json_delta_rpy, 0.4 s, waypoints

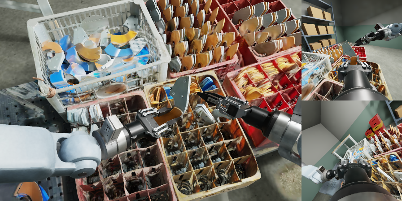R 458 -165 361, 62 75 -23, 43 -57 -70, 37. L 436 -91 292, 46 -81 -35, -87 -49 0, 32. Camera 114 0 987, 47 -3 -88, -6 -100 0

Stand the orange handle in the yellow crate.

{"right": {"position": {"x": -1.2, "y": 1.0, "z": -0.7}, "rotation": {"roll": 0.0, "pitch": 0.1, "yaw": 0.1}, "grip": 0.37}, "left": {"position": {"x": -0.7, "y": -2.5, "z": 0.3}, "rotation": {"roll": -0.4, "pitch": -0.5, "yaw": 0.2}, "grip": 0.00}}
